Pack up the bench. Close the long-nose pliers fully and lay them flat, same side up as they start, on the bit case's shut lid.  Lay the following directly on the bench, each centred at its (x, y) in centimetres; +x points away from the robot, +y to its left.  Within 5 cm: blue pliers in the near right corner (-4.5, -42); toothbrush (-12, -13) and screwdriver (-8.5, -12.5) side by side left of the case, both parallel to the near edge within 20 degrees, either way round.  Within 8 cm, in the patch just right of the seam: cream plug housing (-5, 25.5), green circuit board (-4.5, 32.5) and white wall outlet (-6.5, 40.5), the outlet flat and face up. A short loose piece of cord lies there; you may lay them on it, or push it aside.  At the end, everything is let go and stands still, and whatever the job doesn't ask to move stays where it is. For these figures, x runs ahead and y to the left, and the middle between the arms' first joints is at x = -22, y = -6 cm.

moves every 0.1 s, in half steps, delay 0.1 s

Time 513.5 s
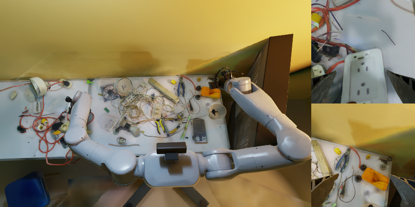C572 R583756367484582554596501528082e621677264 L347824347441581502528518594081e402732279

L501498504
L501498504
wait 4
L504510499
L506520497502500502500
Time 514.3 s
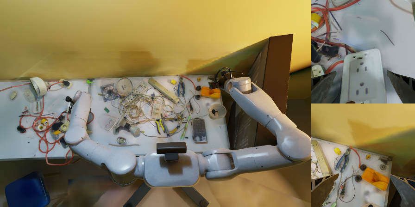C572 R583756367484582554596501528082e621677264 L348823348441581503528517594081e402732280

L506522497
L503520494
L500516498
L499516496
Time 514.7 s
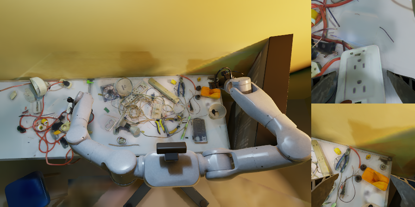C572 R583756367484582554596501528082e621677264 L349826348441581504528516595081e403734280

L499512492
L496508487
L496504485
L496504485
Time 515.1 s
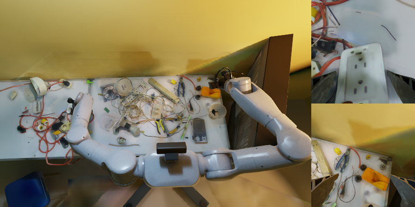C572 R583756367484582554596501528082e621677264 L348828347441580504528517595081e403734280

L497506490504500499500
L499508494510500497500
L499508494515500496500
L499510494515500496500
